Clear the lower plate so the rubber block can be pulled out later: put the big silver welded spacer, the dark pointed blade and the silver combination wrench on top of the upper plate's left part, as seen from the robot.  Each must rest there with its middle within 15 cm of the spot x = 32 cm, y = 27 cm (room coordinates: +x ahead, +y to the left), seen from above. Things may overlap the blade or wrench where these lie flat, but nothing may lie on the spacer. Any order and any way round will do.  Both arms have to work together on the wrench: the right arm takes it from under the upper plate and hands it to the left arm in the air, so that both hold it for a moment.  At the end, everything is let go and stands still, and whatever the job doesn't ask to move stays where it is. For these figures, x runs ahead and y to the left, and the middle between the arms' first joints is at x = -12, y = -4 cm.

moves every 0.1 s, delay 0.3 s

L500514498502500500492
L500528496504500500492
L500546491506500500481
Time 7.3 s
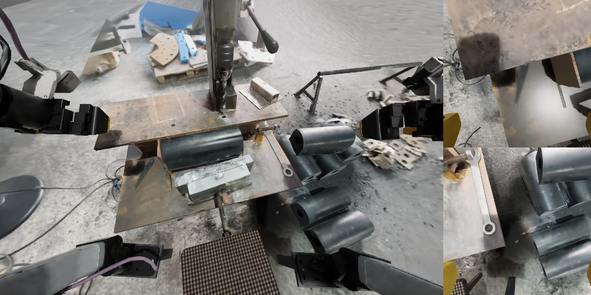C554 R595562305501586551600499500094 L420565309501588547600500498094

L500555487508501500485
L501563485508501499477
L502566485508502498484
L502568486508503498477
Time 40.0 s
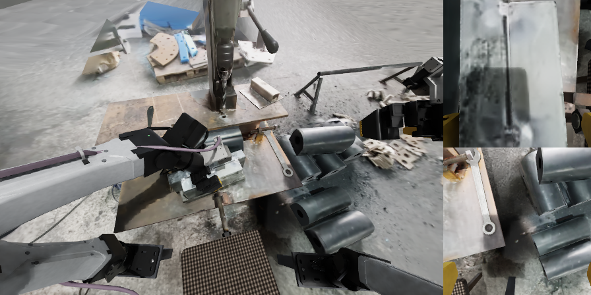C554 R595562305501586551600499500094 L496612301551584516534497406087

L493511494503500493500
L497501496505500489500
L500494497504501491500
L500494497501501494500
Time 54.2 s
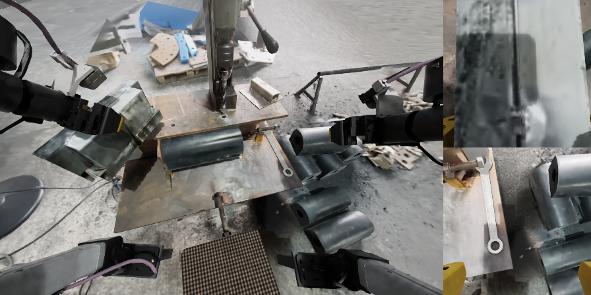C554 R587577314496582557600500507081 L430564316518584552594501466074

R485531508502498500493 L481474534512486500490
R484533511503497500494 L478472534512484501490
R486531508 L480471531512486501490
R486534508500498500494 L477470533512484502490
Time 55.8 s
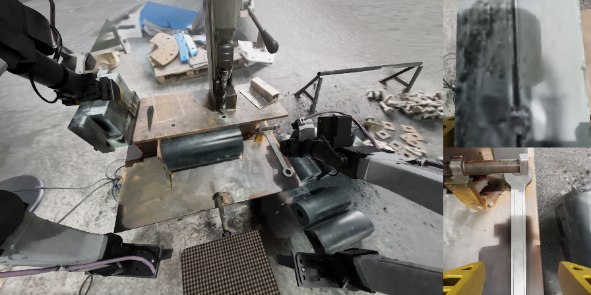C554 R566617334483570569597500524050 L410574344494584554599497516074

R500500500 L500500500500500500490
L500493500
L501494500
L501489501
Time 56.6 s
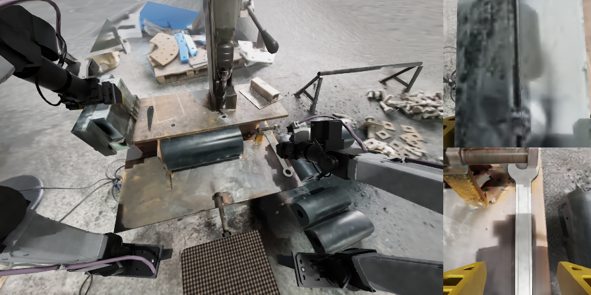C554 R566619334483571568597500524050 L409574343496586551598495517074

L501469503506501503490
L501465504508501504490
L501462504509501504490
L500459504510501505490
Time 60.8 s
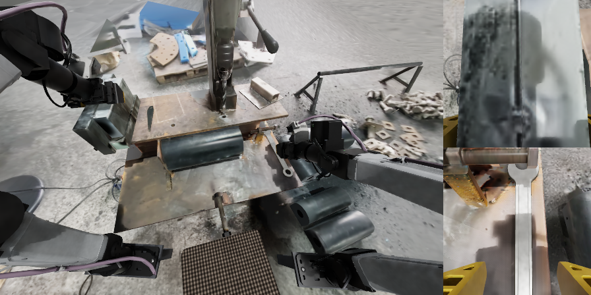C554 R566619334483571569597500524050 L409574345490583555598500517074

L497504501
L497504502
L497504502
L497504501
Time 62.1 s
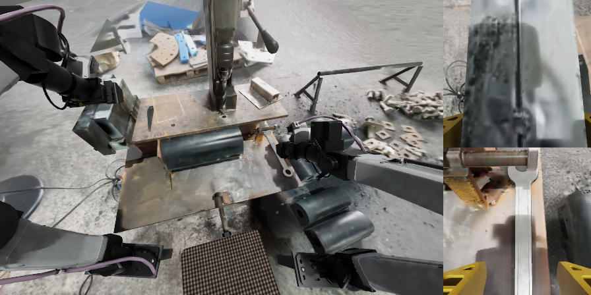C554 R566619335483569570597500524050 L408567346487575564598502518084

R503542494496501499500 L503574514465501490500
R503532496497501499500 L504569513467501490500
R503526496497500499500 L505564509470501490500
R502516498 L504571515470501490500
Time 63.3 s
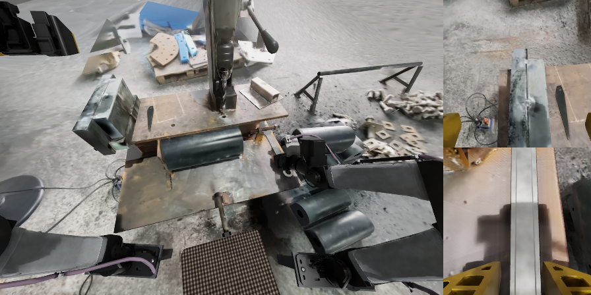C554 R566638333484571569597500523025 L410533334481562576598506519093

R500504499499499500480 L499538517488500495500
R500504499 L499526512492500497500
R499504498 L499518508494500498500
R500504498 L499510504496500499500
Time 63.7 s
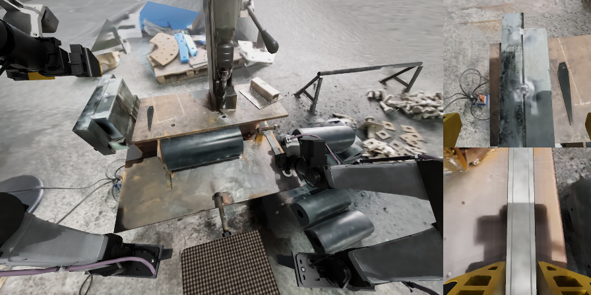C554 R566638333484571569597499523021 L410550339486577562598503518093

R500504498 L499504502
R500504498 L499499502
R500504498 L499497501
R500504498 L499496501
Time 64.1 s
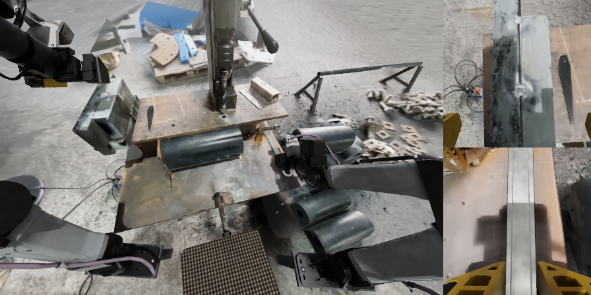C554 R566638333484571569597500523021 L410555340488581557598502517093

R500504498 L499496501
R500504498 L500497500
R500504498 L500498500
R500504498
R500504498
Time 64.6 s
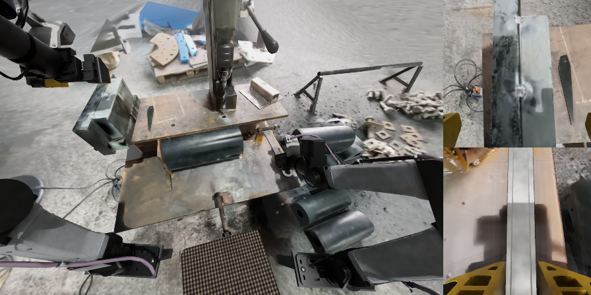C554 R566638333484571569597500523021 L410555341488581558598502517093

R500498497 L505498492
R500493496 L510498484
R504486484500499501490 L522498465501500501486
R507478473502499501490 L532494449502501501486
R510479460503499501490 L543492442504506501483
R512479457505499501490 L547494442504511500490
R512476456506498502490 L548504459502520499491
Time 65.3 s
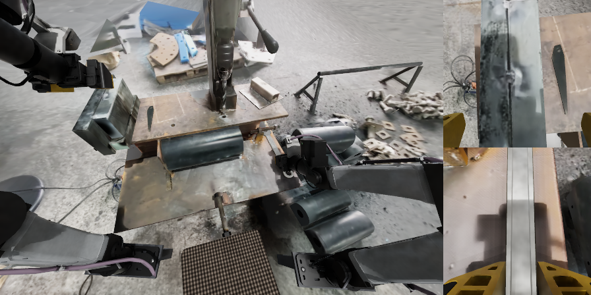C554 R568637328484573567597500523021 L417556333491582557599502514080

R512473457508497502490 L547512476501526499495
R504453471508488502490 L547518490500532499495
R497433485509478502490 L550519494500537499500
R486411507511468503490 L550516493501540499500
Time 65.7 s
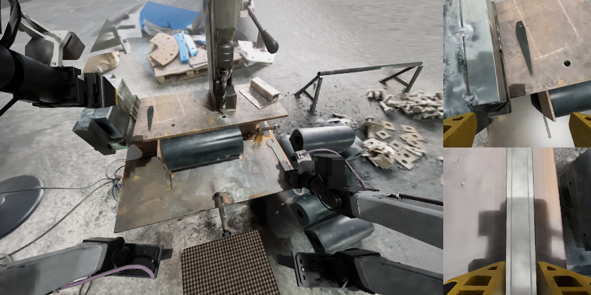C554 R573636308485576564597501523021 L433553317502578562600501496067

R478394524515461504490 L552513491503542498500
R465385535520456505490 L553512491504542498494
R456390533520453506490 L553512490504543498494
R441409524517453506490 L553513490503543498495
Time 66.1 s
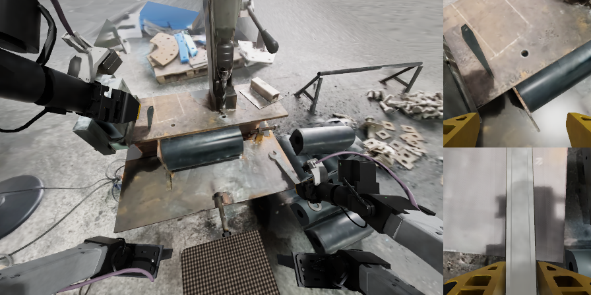C554 R573623299471583548591508540021 L448558316526578557592499460064

R428424518516453507490 L553516492502543498500
R418437513515456509490 L553518493502543498500
R415445510513460510490 L552515493503543497500
R414450507511463510490 L550511493505541496495
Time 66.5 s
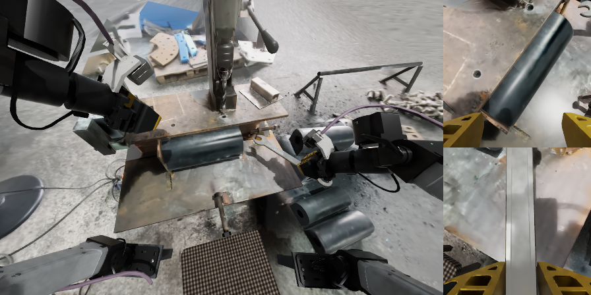C554 R560601307451580534565508575021 L464561314548576543568498427057

R414452505509465511490 L548506493506540495495
R419453504509467512490 L542502491506536495495
R423453503508469512490 L537501492505533494500
R435455501508474512490 L524499494505522495500
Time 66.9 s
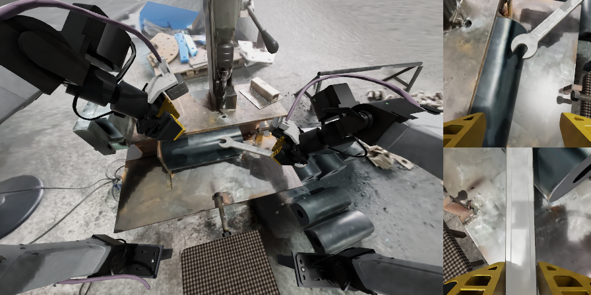C554 R535594310440579512530508595021 L479567312562576519534496406053

R445456500508478513490 L514497495504514496500
R465460498507485513490 L506495495504508497500
R478462497506490513490 L505495496503505497500
R486464495505494512490 L504497497501504497500
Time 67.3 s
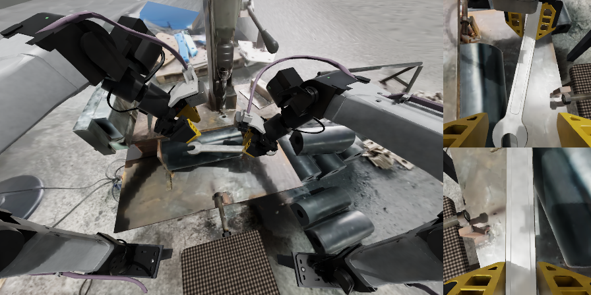C554 R517591312438579497506509599021 L487569311567574506511497401050

R487465495505495512490 L504497497501503497500
R487465496504496512490 L503497498501503498500
R487465495504496512490 L502498499
R489468494503496511490
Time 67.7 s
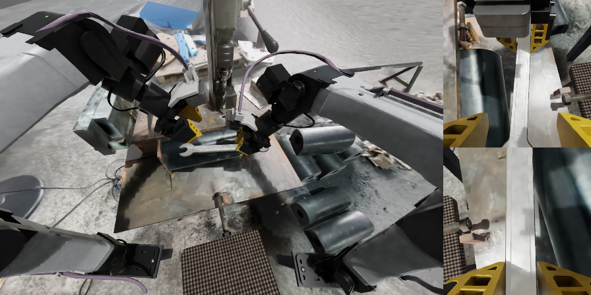C554 R513591313438578494499507600021 L488568311569573504507499400050

R492477493502496509490
R495482494502497506490
R498486495502499504490
R500489497502500503490
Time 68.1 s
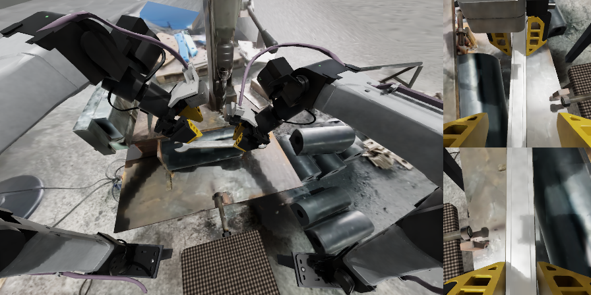C554 R510585313433574494496505600021 L488568310570572504505500400050

R501492498
R500498500
R501503502
R501504502
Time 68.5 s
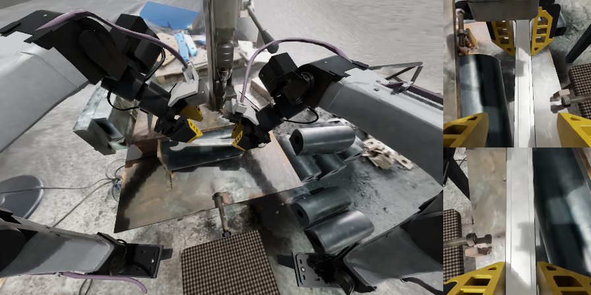C554 R509581312430571494495503600021 L488567310570572504505500400050

R501505502
R501505502
R501505501
R501505501
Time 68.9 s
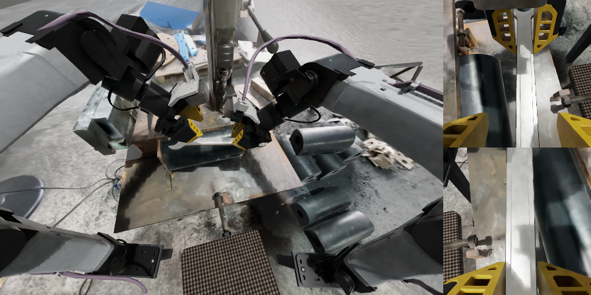C554 R509581312429571494494502600021 L488568310570572504505500400050

R501505501
R501505501
R501505501
R501505501
R501504500
R501504500
R501504500 L501510499
R501503500 L503520499
R500503500 L504533497498499500500
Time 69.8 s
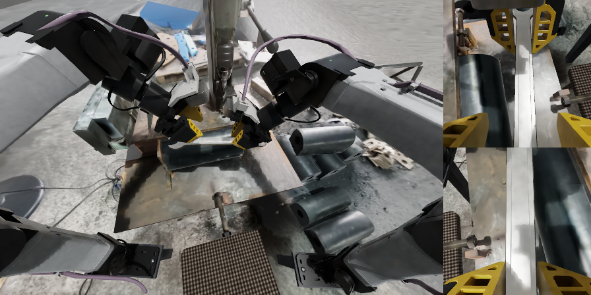C554 R509581312430571495495502600021 L488568310570572504505500400050

L503538493497499500500
L500530492
L499522492
L498510493
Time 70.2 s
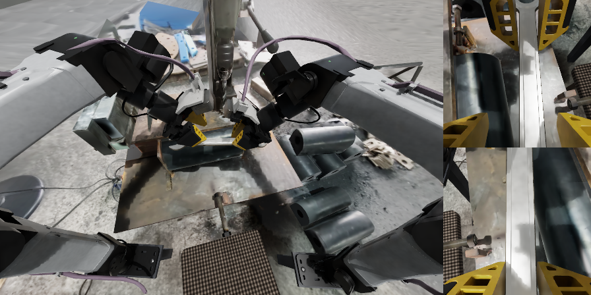C554 R509582312430571495495503600021 L490575312570571503504500400050

L498503493
L497499494
L497498495
L497499495501499500460
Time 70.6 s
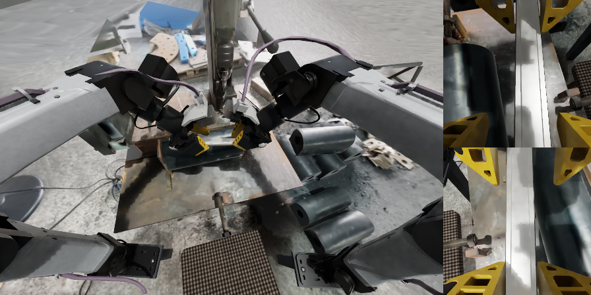C554 R509582312430571495495503600021 L491583311570572502504498400050

L497499495501499500460
L498499496501499500470
L497499498501499500480
L498499499501499500480
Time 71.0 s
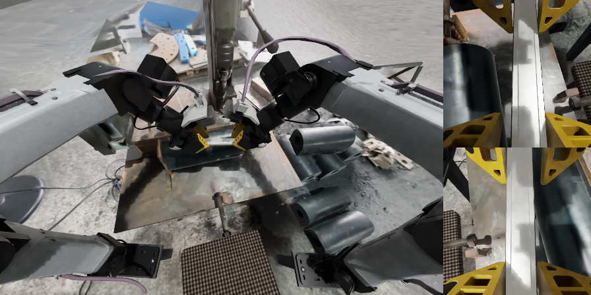C554 R509582312430571495496502600021 L491583310570572502504498400021

L499498499501500500480
hold
hold
hold
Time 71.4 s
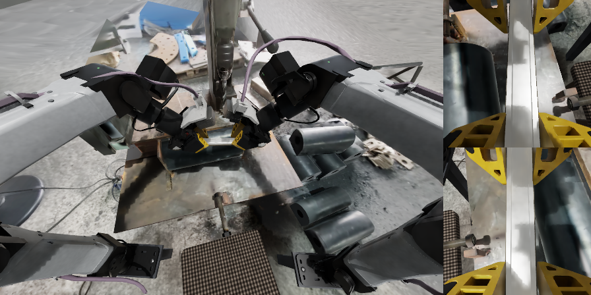C554 R509582312430571495495502600021 L491583310570572502505498400021

hold
R500500499499500500530
R500500500499500500530
R501501500499500499523
R503503503501501497500 L503495499
R503503505502501497500 L503494498500501497490
R502503505503501497500 L503494498500501497490
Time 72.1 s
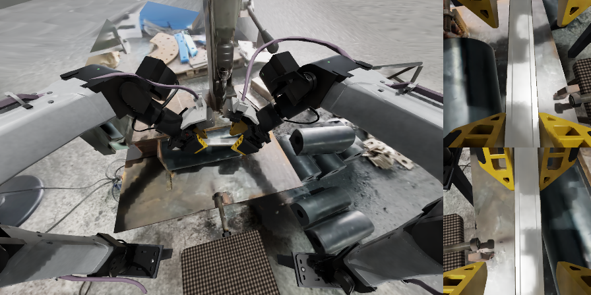C554 R508581311428569492494504600049 L490584310568573504506499400021

R510489506503501497500 L503494498499501497490
R517475506502501497500 L503495498500501497490
R534467509504509499500 L493494499500495497490
R549468513505516500500 L482494499500489498490
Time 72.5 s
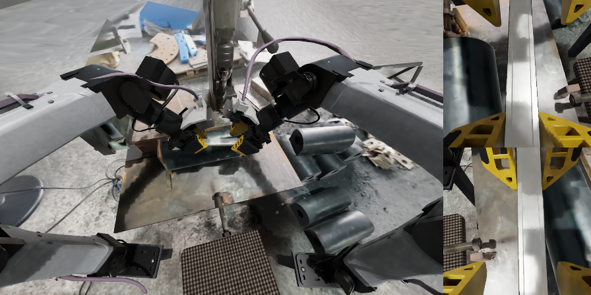C554 R509580310430570492494506600050 L490584310568573503506499400021

R558475508504522499508 L464494499500479499490
R559477502503524499508 L450494503500471500490
R547485498502521498506 L440496505499464501490
R537493500501517498500 L437498506498461502490
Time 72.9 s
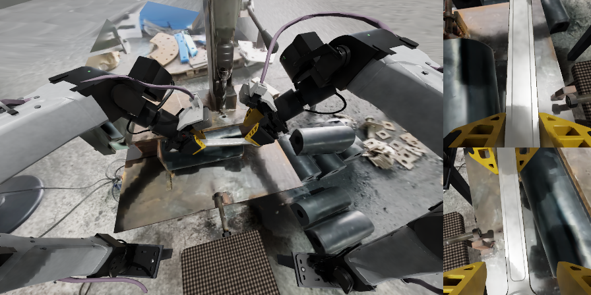C554 R520572314430571500505505600052 L488582308570571507510499400021

R521501500499510498500 L439502511496460502490
R512504500499506498500 L443505516496459502490
R506504499500503499500 L453510528496458501490
R505504498 L460514536496457501490
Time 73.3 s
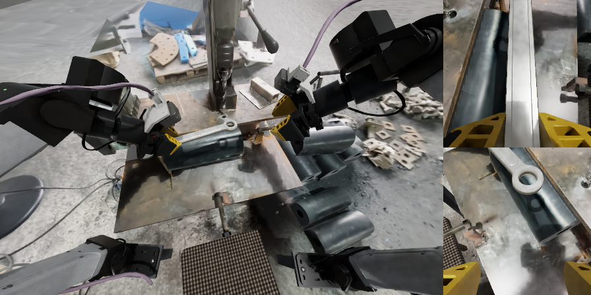C554 R534565314431571517526502597059 L470578307565569531542501409021

R505502498 L469517547495456501490
R505501497 L474521553494454502490
R504500498 L478524560493452502490
R503500499 L479527561493451502490
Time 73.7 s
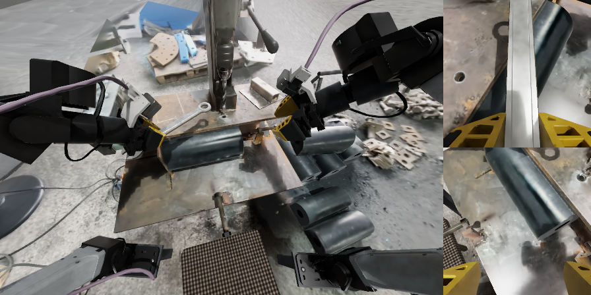C554 R535566315432571518528503596059 L458577317549567556575501434021

R501501500 L476519564496449503490
L474506568502448504490
L475507560506457504490
L476515550507465504490
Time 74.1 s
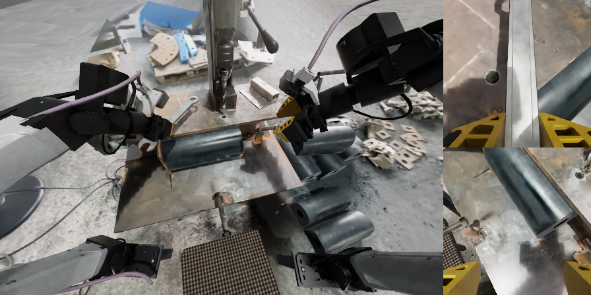C554 R536566314433571520529501596059 L458588332525575561594496466021

L477520531505475505490
L481521521504482505490
L483513512503487506490
L484512507501490506490
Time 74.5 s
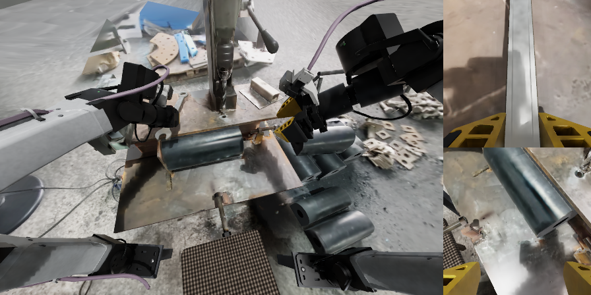C554 R536566314433572520529501596059 L456593346508574567600496493021

L485511506501491507490
L485510506501491507490
L485509507501491507490
L485508507501491507490
